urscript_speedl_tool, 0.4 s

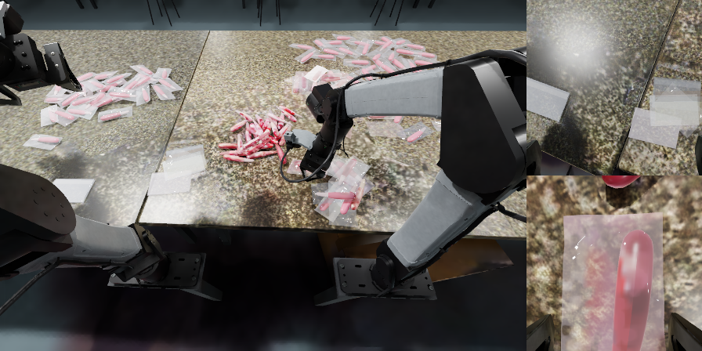R 130 517 364, -17 98 1, 45 7 89, 72. L -393 234 338, -17 87 47, 93 -1 36, 98. Camera 548, -1 83 55, 100 2 0

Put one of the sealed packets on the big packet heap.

speedl(in_tool([0.001, 0.002, -0.002, -0.02, 0.02, -0.01]), a=5) # right
rq_move(98) # right
speedl(in_tool([0.000, 0.000, 0.000, 0.00, 0.00, 0.00]), a=5) # left
rq_move(0) # left
